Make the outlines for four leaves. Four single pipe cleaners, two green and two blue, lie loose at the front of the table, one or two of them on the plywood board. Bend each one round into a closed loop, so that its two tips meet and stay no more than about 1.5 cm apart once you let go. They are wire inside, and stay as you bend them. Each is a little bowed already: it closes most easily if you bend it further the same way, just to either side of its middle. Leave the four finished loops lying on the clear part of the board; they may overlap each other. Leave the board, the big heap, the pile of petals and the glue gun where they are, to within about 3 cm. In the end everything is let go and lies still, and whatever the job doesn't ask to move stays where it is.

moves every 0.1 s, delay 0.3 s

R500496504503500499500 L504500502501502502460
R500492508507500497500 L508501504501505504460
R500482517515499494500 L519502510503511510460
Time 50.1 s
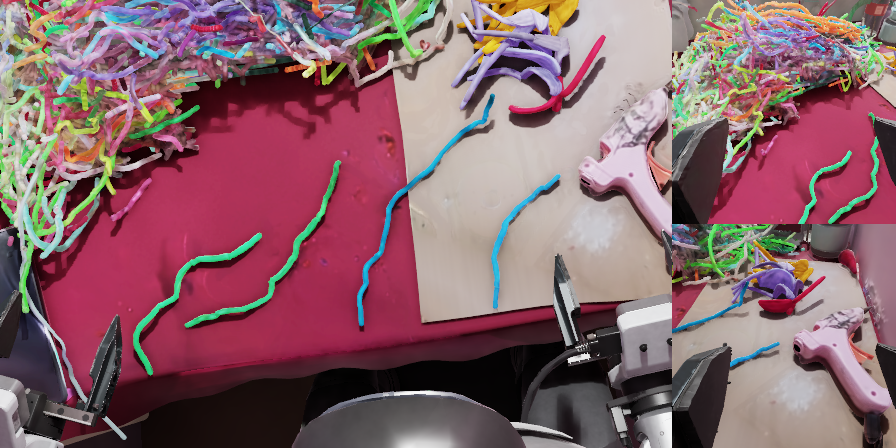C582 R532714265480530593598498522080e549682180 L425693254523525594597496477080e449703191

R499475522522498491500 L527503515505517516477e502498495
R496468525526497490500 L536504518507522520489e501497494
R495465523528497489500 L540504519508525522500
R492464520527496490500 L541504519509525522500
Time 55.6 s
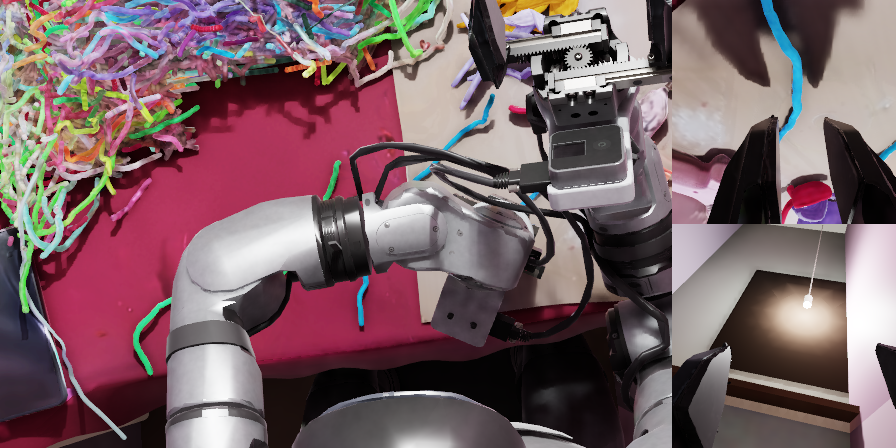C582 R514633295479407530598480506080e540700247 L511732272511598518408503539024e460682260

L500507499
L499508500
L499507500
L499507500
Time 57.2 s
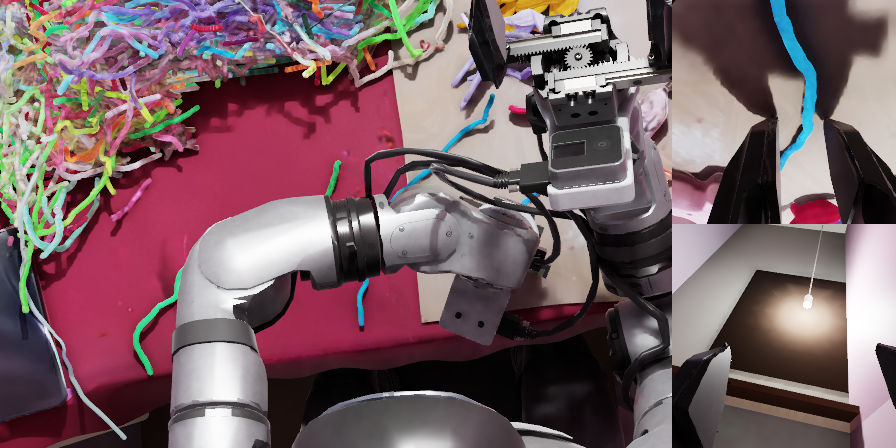C582 R514633295479407530598480506080e540700247 L512737271511598517408504538024e462682260

L499501500500500500476
L499501500500500500489
hold
hold
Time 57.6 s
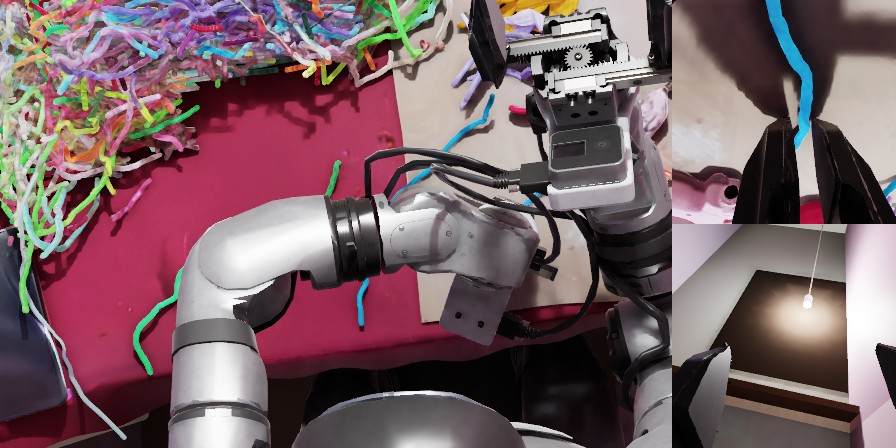C582 R514633295479407530598480506080e540700247 L512737271511598517408504538003e462682260

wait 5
R501503503497498501500 L495489500499500499497
R502505506495496502500 L490477500499499498497
R504512512489490505500 L481464501497496494497
R504517517485486507500 L477457502496495491497
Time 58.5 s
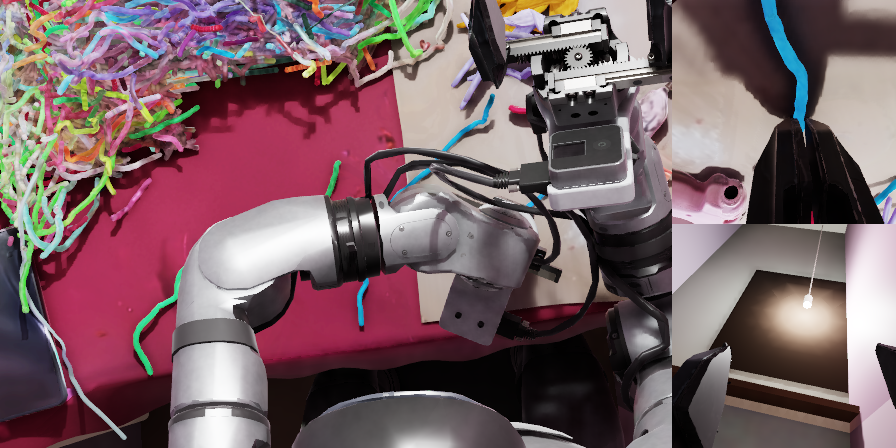C582 R514633295479407530598480506080e540700247 L511737271511598517408504538003e460681260

R502524521481481509500 L470455504494493488497
R500527521480478510500 L469453503494493486497
R495530518481475510500 L470454503493493485497
R492531515483473510500 L471454504493492485497
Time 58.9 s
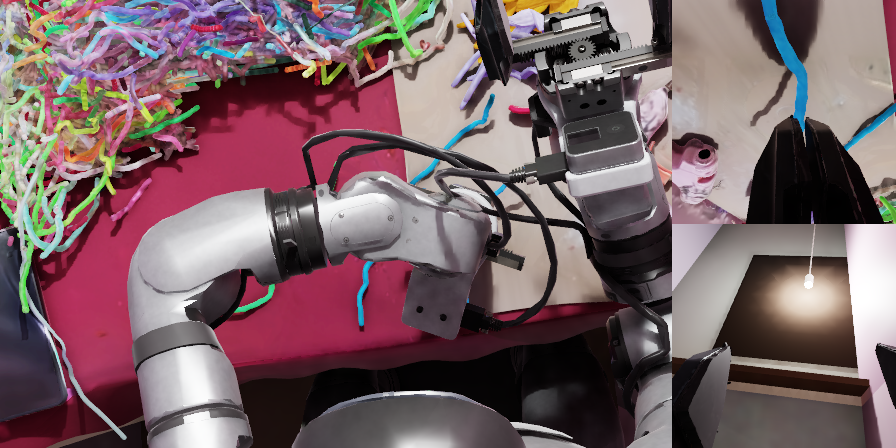C582 R515637299481410539597487519080e540701246 L502727273514598515406509532003e451677259

R487531509485471509500 L475456504493492485497
R485530504487470509500 L475457505493492484497
R480529499489469508500 L477458507493491484497
R477528495491469507500 L479459508493491484497
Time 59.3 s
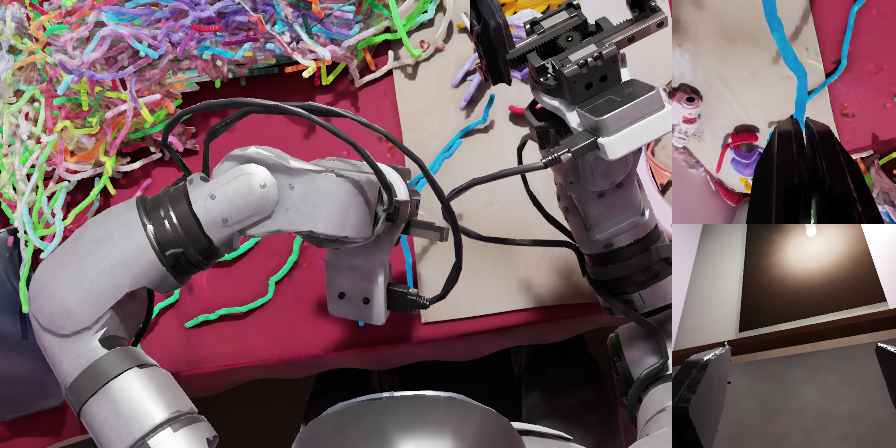C582 R513648305476419553586508551080e541702243 L488712275528596508405526518003e435669253

R472529490492468505500 L482459508493490484497
R470530487493468504500 L484460509494490484497
R466530482495467501500 L486462509494490485497
R465530479496467500500 L488463509494490485497
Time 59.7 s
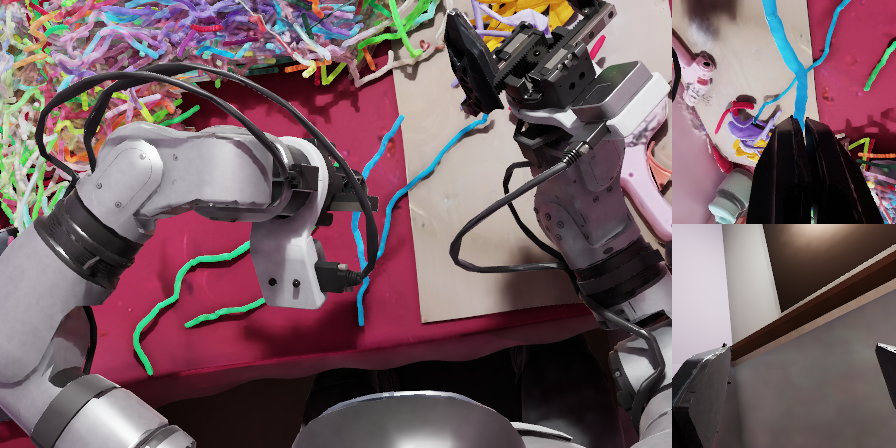C582 R505658304463422551561521577080e541703241 L479699277542591504409542504003e428663248

R464532474497467497500 L492465509494490485497
R464533471497467496500 L494467508493490486497
R465532469498469494500 L498471508494490487497
R468531470499471493500 L501474507494490487497
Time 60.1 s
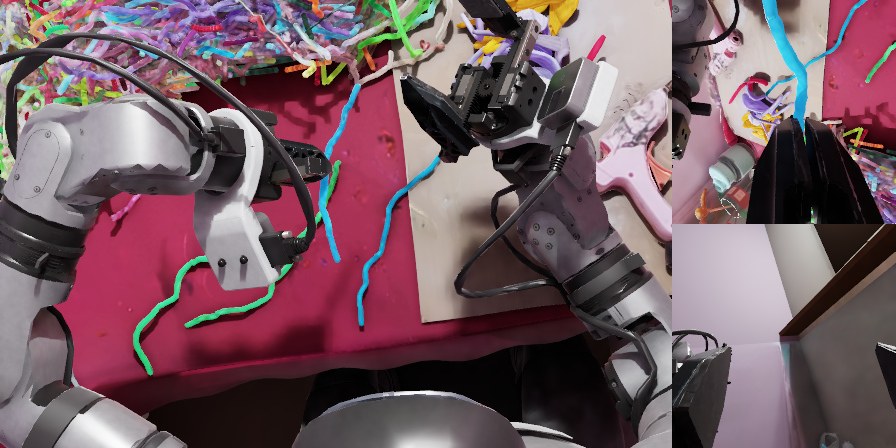C582 R493668297446425537527525593080e540703241 L475688279554584503417554491003e426659245

R474528473500476493500 L504480507495491489497
R478525476500479494500 L507483506496493491497
R485518482499486495500 L509489505498495493497
R490512488499490497500 L510494504499496495497
